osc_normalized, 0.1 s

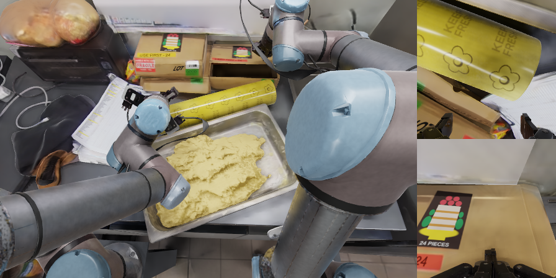R 730 -170 151, 34 0 -94, 1 -100 0, 0. L 533 217 133, 67 23 -71, -53 81 -24, 86. Camera 81 2 769, 43 4 -90, 4 -100 -3

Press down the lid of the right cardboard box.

[-0.009, 0.000, -0.029, 0.000, 0.000, 0.000, 0.99, 0.000, 0.003, 0.000, 0.000, 0.000, 0.000, -0.96]
